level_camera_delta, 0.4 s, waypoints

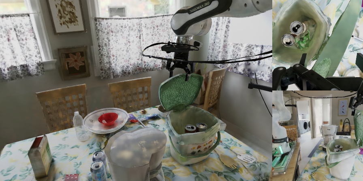R 204 296 868, -11 99 -10, -75 -2 66, 88. Camera 710, -2 37 93, 100 7 0

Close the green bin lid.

R528525418504494512501
